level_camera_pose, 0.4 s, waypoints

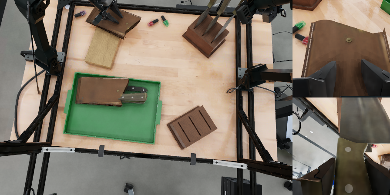R 357 680 490, -36 85 37, -70 2 -71, 33. L -120 872 555, 73 55 -41, -49 -1 -87, 28. Camera 967, 1 98 20, 100 -1 0
R589670373464585537430502429033 L470718389573555459451499413028

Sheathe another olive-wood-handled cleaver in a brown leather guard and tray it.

R589660372463585537432502427000
